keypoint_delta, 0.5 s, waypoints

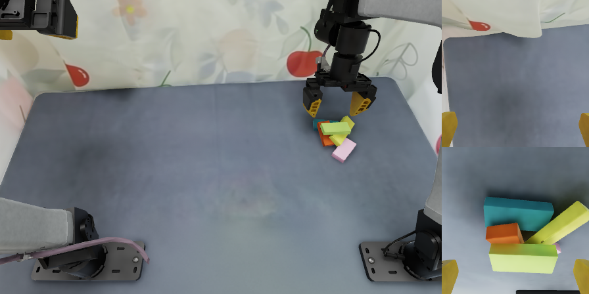R 266 477 422, 1 94 -34, 100 0 2, 88. L -291 241 380, 2 88 48, 100 -1 -2, 94. Camera 542, 0 83 56, 100 0 0

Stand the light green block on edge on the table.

R502521484512501498503494496
